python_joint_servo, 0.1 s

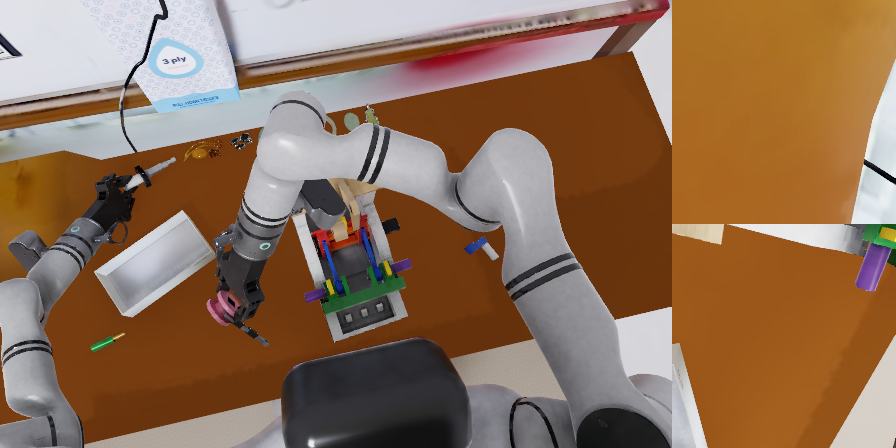R joints 92 103 -118 -56 -77 -86 315, 233 132 227, -34 42 -84, -91 -37 18, 44. L joints -23 -98 88 37 76 39 -207, 518 319 37, 74 -34 -58, 64 9 76, 17. Camera 118 7 975, 25 -6 -97, -22 -97 0
right.servo_j([1.602, 1.800, -2.051, -0.972, -1.352, -1.507, 5.496])
right.gripper.move(0.044)
left.servo_j([-0.402, -1.703, 1.536, 0.651, 1.321, 0.677, -3.606])
left.gripper.move(0.017)

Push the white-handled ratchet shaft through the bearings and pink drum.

right.servo_j([1.498, 1.702, -2.022, -1.117, -1.331, -1.523, 5.528])
right.gripper.move(0.000)
left.servo_j([-0.305, -1.697, 1.554, 0.846, 1.339, 0.634, -3.691])
left.gripper.move(0.000)
